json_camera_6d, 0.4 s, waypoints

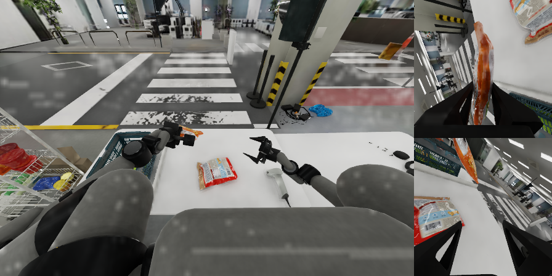R 204 41 642, -77 -29 57, 41 -91 10, 79. L -127 -20 610, 27 -8 96, -21 97 14, 34. Base. Camera 674, 0 -71 -71
{"right": {"position": [0.204, 0.041, 0.642], "rotation": [-0.486, -0.307, -0.818, 0.412, -0.906, 0.095], "gripper": 0.079}, "left": {"position": [-0.127, -0.020, 0.610], "rotation": [0.940, 0.240, -0.241, -0.212, 0.968, 0.138], "gripper": 0.034}, "base": [0.000, 0.000, 0.000]}

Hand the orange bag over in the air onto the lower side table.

{"right": {"position": [0.184, 0.032, 0.655], "rotation": [-0.403, -0.116, -0.908, 0.332, -0.943, -0.027], "gripper": 0.080}, "left": {"position": [-0.051, -0.018, 0.616], "rotation": [0.921, 0.278, -0.273, -0.248, 0.959, 0.139], "gripper": 0.031}, "base": [0.000, 0.000, 0.000]}
